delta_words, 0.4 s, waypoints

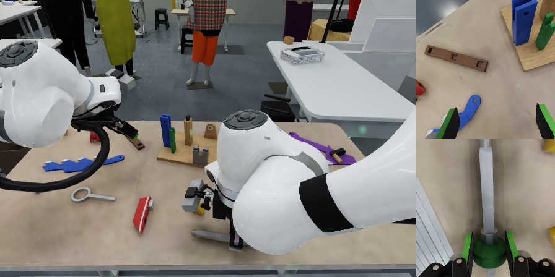R 82 535 303, 3 100 -1, 19 0 98, 40. L -242 407 560, 19 82 54, 88 10 -47, 88. Camera 557, 1 61 80, 100 -2 0

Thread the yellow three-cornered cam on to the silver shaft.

R close 40 L right 41 down 11 near 34 tipnear 14 ccw 15 tipright 13 close 54
